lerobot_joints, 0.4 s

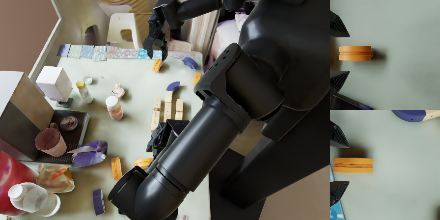R joints -56 -28 75 -62 20 20 68, 509 -207 81, 0 0 -100, 98 22 0, 61. L joints -35 70 -103 -129 -72 38 -66, 217 295 81, 27 22 -94, -64 77 0, 62. Camera -10 539 986, 28 -45 -85, -85 -53 0
{"right_j1.pos": -56.0, "right_j2.pos": -28.5, "right_j3.pos": 75.5, "right_j4.pos": -62.5, "right_j5.pos": 19.7, "right_j6.pos": 19.8, "right_j7.pos": 68.3, "right_grip.pos": 59, "left_j1.pos": -34.6, "left_j2.pos": 70.4, "left_j3.pos": -102.8, "left_j4.pos": -129.2, "left_j5.pos": -71.8, "left_j6.pos": 38.4, "left_j7.pos": -65.8, "left_grip.pos": 60}

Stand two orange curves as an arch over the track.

{"right_j1.pos": -56.3, "right_j2.pos": -28.0, "right_j3.pos": 75.6, "right_j4.pos": -61.1, "right_j5.pos": 19.6, "right_j6.pos": 19.1, "right_j7.pos": 68.2, "right_grip.pos": 60, "left_j1.pos": -34.0, "left_j2.pos": 69.3, "left_j3.pos": -102.7, "left_j4.pos": -128.8, "left_j5.pos": -72.0, "left_j6.pos": 39.2, "left_j7.pos": -66.2, "left_grip.pos": 60}
